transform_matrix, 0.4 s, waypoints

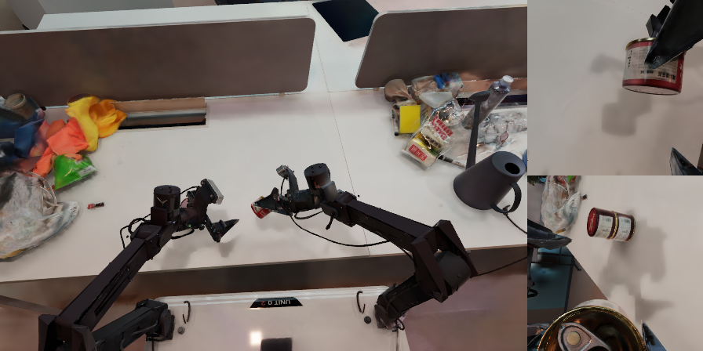R 280 15 143, 12 90 -41, 22 -43 -88, 52. L 272 117 149, 40 -77 -50, -86 -51 10, 87. Camera -89 20 911, 52 -1 -85, -5 -100 -2
right matrix: 0.969 0.217 0.115 0.280 -0.012 -0.426 0.905 0.015 0.245 -0.878 -0.410 0.143; gripper: 0.052
left matrix: 0.330 -0.856 0.397 0.272 -0.384 -0.506 -0.772 0.117 0.862 0.102 -0.496 0.149; gripper: 0.087

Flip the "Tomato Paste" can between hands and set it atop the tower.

right matrix: 0.987 0.122 0.108 0.291 -0.075 -0.248 0.966 0.028 0.145 -0.961 -0.236 0.157; gripper: 0.037
left matrix: 0.180 -0.896 0.405 0.275 -0.224 -0.438 -0.871 0.098 0.958 0.066 -0.280 0.160; gripper: 0.088
